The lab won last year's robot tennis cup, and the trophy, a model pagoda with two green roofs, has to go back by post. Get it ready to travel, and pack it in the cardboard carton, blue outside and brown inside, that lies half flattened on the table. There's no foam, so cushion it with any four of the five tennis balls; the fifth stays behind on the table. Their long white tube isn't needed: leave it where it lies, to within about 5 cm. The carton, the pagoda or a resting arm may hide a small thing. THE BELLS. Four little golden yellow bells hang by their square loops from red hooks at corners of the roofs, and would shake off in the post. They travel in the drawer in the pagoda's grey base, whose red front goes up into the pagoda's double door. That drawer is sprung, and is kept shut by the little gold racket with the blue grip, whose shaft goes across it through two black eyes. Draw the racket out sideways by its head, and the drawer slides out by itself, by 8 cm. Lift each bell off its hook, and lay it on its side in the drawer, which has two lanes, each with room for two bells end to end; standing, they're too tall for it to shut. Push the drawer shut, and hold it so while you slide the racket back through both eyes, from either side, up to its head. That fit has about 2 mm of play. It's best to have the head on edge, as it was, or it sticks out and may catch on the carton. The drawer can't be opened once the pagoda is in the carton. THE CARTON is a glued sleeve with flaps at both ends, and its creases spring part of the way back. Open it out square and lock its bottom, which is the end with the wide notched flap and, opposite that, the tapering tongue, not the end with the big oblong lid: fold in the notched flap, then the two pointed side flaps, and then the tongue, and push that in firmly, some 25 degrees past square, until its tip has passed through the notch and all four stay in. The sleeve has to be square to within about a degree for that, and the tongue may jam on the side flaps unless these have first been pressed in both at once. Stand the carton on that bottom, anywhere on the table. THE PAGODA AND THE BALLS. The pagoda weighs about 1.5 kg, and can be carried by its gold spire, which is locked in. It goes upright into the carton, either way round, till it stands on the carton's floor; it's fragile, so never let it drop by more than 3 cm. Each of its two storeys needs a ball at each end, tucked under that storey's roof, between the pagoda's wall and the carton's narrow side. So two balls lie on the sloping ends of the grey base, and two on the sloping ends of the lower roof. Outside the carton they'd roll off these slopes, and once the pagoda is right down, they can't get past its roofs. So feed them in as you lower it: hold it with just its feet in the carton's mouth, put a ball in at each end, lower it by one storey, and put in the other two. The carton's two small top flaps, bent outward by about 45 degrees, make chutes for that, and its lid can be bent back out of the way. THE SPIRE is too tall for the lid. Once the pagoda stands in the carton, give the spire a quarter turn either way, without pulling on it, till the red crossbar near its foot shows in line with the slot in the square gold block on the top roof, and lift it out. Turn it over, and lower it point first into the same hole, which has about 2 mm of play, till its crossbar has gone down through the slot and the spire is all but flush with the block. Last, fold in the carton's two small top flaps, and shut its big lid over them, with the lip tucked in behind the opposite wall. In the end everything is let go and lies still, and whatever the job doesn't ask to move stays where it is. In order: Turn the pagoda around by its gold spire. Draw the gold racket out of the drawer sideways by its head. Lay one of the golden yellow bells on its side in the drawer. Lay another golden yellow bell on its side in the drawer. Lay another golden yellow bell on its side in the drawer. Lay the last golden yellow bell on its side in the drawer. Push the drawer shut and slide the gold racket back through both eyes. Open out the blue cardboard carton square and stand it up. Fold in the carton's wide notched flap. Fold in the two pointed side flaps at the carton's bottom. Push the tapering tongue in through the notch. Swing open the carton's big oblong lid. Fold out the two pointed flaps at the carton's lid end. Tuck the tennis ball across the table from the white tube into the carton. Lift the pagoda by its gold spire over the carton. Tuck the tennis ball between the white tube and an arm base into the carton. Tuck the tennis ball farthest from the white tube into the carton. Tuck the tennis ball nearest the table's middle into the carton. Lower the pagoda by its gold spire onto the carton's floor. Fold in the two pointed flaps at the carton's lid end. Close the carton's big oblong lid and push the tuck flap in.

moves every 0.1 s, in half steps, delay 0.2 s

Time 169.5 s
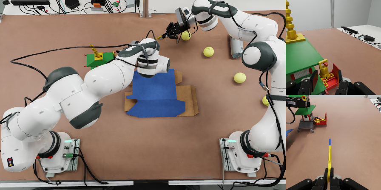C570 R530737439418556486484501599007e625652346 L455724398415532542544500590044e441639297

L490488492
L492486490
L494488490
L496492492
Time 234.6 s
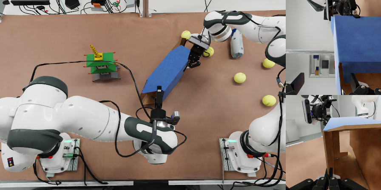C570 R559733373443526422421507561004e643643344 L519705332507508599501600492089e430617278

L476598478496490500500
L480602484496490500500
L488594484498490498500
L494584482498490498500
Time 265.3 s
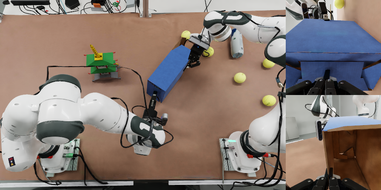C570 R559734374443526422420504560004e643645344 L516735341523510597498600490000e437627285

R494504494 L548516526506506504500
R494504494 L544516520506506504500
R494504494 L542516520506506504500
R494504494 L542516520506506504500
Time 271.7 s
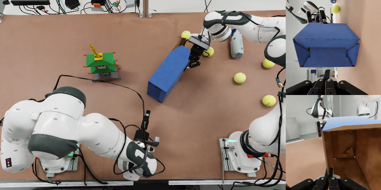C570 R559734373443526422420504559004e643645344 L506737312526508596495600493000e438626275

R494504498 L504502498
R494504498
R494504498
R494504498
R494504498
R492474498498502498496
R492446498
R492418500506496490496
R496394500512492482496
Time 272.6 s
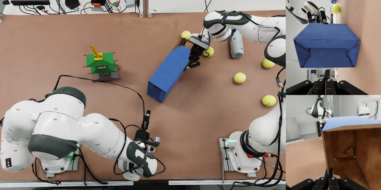C570 R559734373443526422420504559004e643644344 L506737312526508596496600493000e438626275

R502376502522484472496 L466472488498486508500
R508366500528480466496 L434438476496474516500
R514374494528478466496 L420416468496470520500
R520388488524482470496 L424392466498474520500
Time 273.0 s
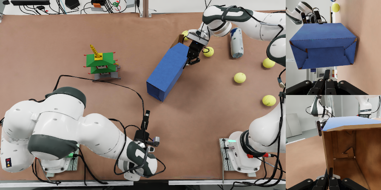C570 R557727375449536422418508557004e641639341 L504737312522510597495599491000e438626274

R524404486520484474496 L426386472498478518500
R526428484512490482496 L438408486500486514500
R532434482512490484496 L432414494498486514500
R536436480512490484496 L422416498498484516500
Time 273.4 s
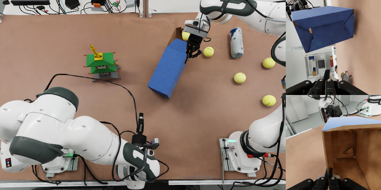C570 R557715376464554424415513550004e635627335 L495727306506515599488598486000e433619272

R540432478516488482496 L414410500496480520500
R534434476512492484496 L430418502498484516500
R534432470516490484496 L428414504496486514500
R538434464518490482496 L422410506494484516500
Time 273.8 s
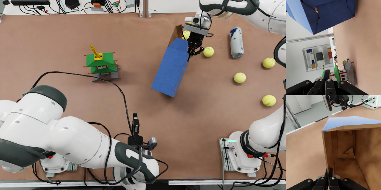C570 R560710376472563428413516547004e634623331 L487719304495519598483597481000e426613271

R544434460520490480496 L412406506494482518500
R538442460516492484496 L428416510496486514500
R538446460518492486496 L426414514494486512500
R538450460520492486496 L420412516492484514500
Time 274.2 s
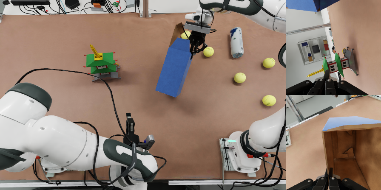C570 R564705376481572433412518544004e632617325 L479711302484523596479594474000e417607269

R542454460524492484496 L412408516488482516500
R536458460520494488496 L426422516492488512500
R536460456522492488496 L426418520490488510500
R534462454524490488496 L422420522486488512500
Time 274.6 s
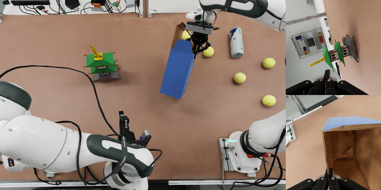C570 R567701374489579440412520543004e631611318 L470701302474528592476591466000e407602267

R536462452528488488496 L414418526482486512500
R532466456522490490496 L428430526486490508500
R530468452524492490496 L428428532486490506500
R528472450526490490496 L422428536482488508500
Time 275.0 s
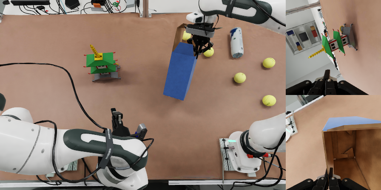C570 R569697372496586450411520541004e629605308 L462692303465534587475586456000e395597264

R526474448528490490496 L416424540478486510500
R526478452522492492496 L428438536484490506500
R518480448524490492496 L430436540482490504500
R512484446528490492496 L426436542478490504500
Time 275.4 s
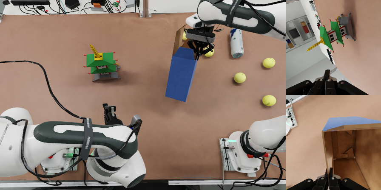C570 R569695369501592461410518540004e628600298 L455682306457541581475580446000e383595261

R504486442530490492496 L422430548474488504500
R510486448524492492496 L434444540480490502500
R500488442526492492496 L436442544478492500500
R490492442530492494496 L440440546474492500500
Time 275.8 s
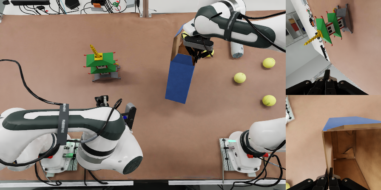C570 R566695364505596473408515537004e626597287 L448673311452549573477573436000e372595258

R478498438532492494496 L440438552470492500500
R466502432532494494496 L446434560466492496500
R460504432532496494496 L452434562466492494500
R458504436532496496496 L458436562466492492500
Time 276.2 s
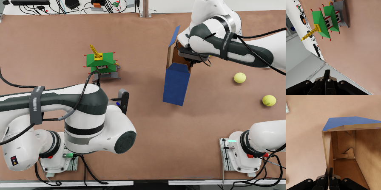C570 R559695358508599486406512532004e624595276 L442666318449558563480564426000e364596256

R458508444528498496496 L470444562466496492500
R458510450524498496496 L482450564466498490500
R456512456522500498496 L490454564466500488500
R476506470516502498496 L492466546476500492500
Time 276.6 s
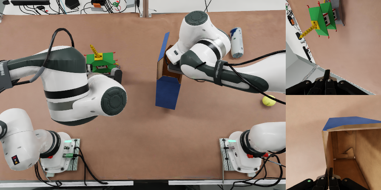C570 R547697349508600501404507528004e622595267 L438657327450571550486550415000e360596257

R472508474514502498496 L504472548478500492500
R466510474514502498496 L518478550476502490500
R452516470516502498496 L530480560472504488500
R464516474512504498496 L524486554478502492500
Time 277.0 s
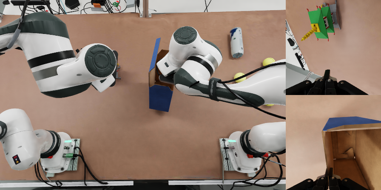C570 R537699344507599510403504525004e621595265 L437651335456580540489540409000e360596258

R458516472510504500496 L536492558478502492500
R450516476510502500496 L552498558478504490500
R438516474512502500496 L564500562474506486500
R452512480506502500496 L550500552480506490500
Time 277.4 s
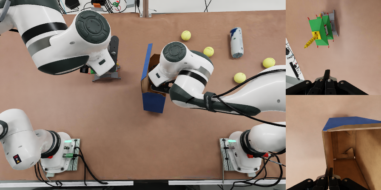C570 R528701339506598519403502523004e620596266 L442649342463587532490531405000e364595262

R462514484502504500496 L556504550482506490500
R476514496502506500496 L566508546484508490500
R478516500504506500496 L580512546482508488500
R488512500502506498496 L562510540486506492500
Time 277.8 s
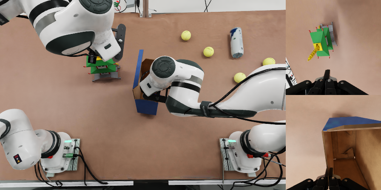C570 R519704334505597524402500520004e619596273 L451650349472593525489522403000e371595268

R498514500500506498496 L564516540486506492500
R508514504498508498496 L570520536488508490500
R514514508500508496496 L582522534488510488500
R516510508500508496496 L562518530490508492500
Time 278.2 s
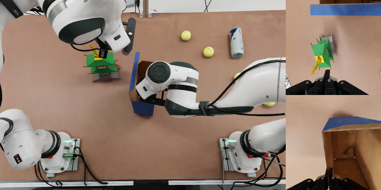C570 R515706333503597526402498519004e618597279 L462651353480596520487517402000e378595273

R518512508500508496496 L564522528490506492500
R518514508500508496496 L570524526490506492500
R518516508500508496496 L580528526490508490500
R518514508500508496496 L562524524492508494500
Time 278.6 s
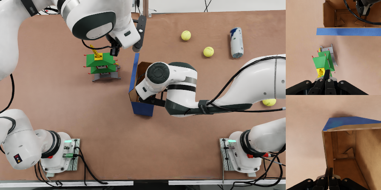C570 R514709333503597525402499519004e617597282 L473654356487598516485514402000e384596277

R520510508500508496496 L566528522494508494500
R522510508500508496496 L572530518494508492500
R522510508500508496496 L580530514494508492500
R522510508500508496496 L566526510494508494500
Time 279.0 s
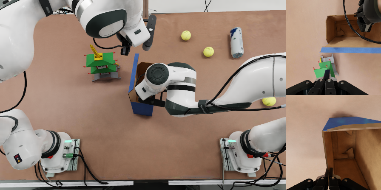C570 R514709333503597526402498519004e617598283 L484658358493599514483513402000e391597281

R522510508500508496496 L560524510494506496500
R522510508500506496496 L552522510494506496500
R522510508500504496496 L548520510496506496500
R522510508500504496496 L540518510496506496500
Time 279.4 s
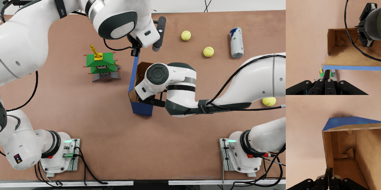C570 R514709333503597526402498520004e617598284 L494662358498599512481512403000e396599284

R522510508500504496496 L534516508496506498500
R522510506500504494496 L526512508496506498500
R522510506500504494496 L522510508
R522510506500504494496 L520510508
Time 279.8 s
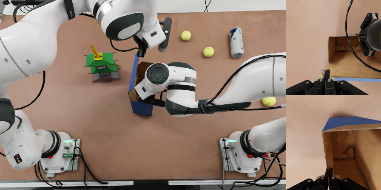C570 R514709333503597526402498521004e617598284 L500664359501599511480511403000e399600286

R522510504 L520512508
R522510504 L520512506496504500500
R522510504 L516512506
R522510504 L510508506
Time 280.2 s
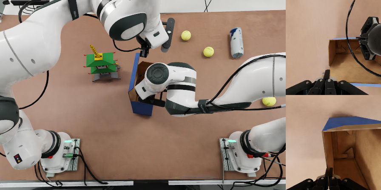C570 R514709333503597526402498521004e617598284 L503665359502599511479511403000e401601287

R520510504 L506506508
R520510504 L502504506
R520510504 L502504506
R520510504 L500506506
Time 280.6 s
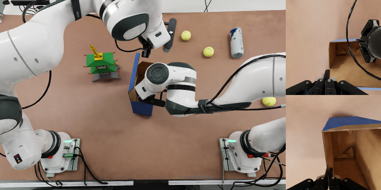C570 R514709333503597526402498522004e617598284 L505665359502599511479511403000e402602288

R520510504 L500506506
R520510504 L498504504
R520510504 L496502502
R520510504 L496500500
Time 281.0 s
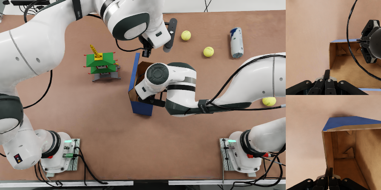C570 R514709333503597526402498522004e617598284 L505666360502599510478511403000e403602288

R520510504 L494498498
R520510504 L496498496
R520510504 L496498496
R520510504
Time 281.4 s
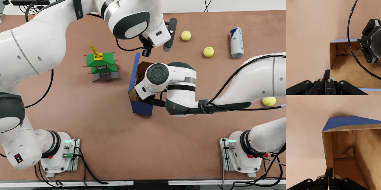C570 R514709333503597526402498522004e617598284 L505666360502600510478510403000e403603289

R520510504
R520510504
R520510504
R516508504498502496496 L492522500500496498500
R512506502 L486546502500494498500
R506504502500500498496 L480568502500492498500
R502502500 L478584502500490498500
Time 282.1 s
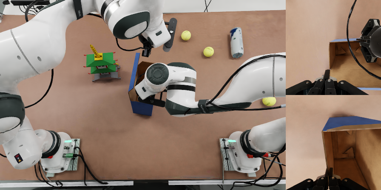C570 R514709333504597526402498522004e617598284 L505667360502600509478509403000e403603289

L474584500500488496500
L470578498502486496500
L454548500502488496500
L436522500504490496500
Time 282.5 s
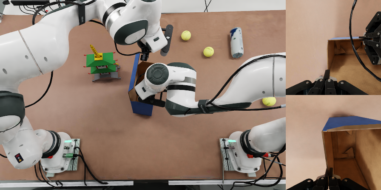C570 R514709333504596526402498522004e617598284 L502678361500600508480508402000e403602289

L420498502504492494500
R502502500 L410484502504494494500
R502502500 L402488500504496494500
R502502500 L402498498504498494500
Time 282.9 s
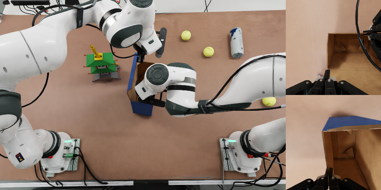C570 R514709333504596526402498521004e617598284 L496683363500600507483507402000e400601289

R504502500 L404514498504500494500
R504504500 L408528496
R504504500 L416536496
R504504500 L426538494
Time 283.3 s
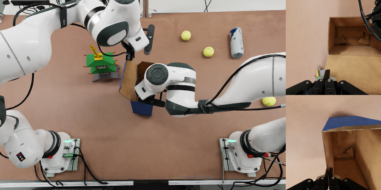C570 R514709333504596526402498521004e617598284 L484682365500600508485508401000e393598285

R504504500 L438536492
R504504500 L454524490
R504502500 L462522488
R504504500 L466520488
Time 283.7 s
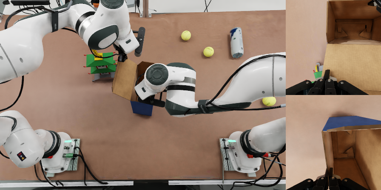C570 R514709333504596526402498521004e617598284 L476687366500600508485508401000e388597282

R504504500 L468520490
R504502500 L468520490
R504504500 L468520490
R504502500 L468518490
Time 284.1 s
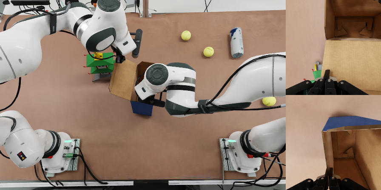C570 R514709333504596526402498521004e617598284 L474689366500600508485508401000e387597282

R504502500 L468518490
R504504500 L470514490
R504504500 L474508490
R504504500 L478504490
